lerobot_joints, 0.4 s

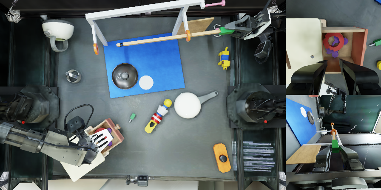R joints -98 8 41 79 101 131, 271 -288 226, -14 99 1, 1 0 100, 20. L joints -23 -2 23 0 68 -149, -138 164 122, 0 0 -100, 57 -82 0, 23. Camera 3 -10 870, 6 1 -100, 0 -100 -1
{"right_j1.pos": -98.4, "right_j2.pos": 7.6, "right_j3.pos": 40.7, "right_j4.pos": 79.1, "right_j5.pos": 100.6, "right_j6.pos": 131.3, "right_grip.pos": 32, "left_j1.pos": -23.3, "left_j2.pos": -2.4, "left_j3.pos": 23.1, "left_j4.pos": 0.5, "left_j5.pos": 67.6, "left_j6.pos": -149.4, "left_grip.pos": 37}

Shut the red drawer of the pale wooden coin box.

{"right_j1.pos": -98.4, "right_j2.pos": 7.6, "right_j3.pos": 40.7, "right_j4.pos": 79.1, "right_j5.pos": 100.6, "right_j6.pos": 131.3, "right_grip.pos": 12, "left_j1.pos": -19.9, "left_j2.pos": -0.5, "left_j3.pos": 13.8, "left_j4.pos": -3.1, "left_j5.pos": 80.0, "left_j6.pos": -146.1, "left_grip.pos": 19}
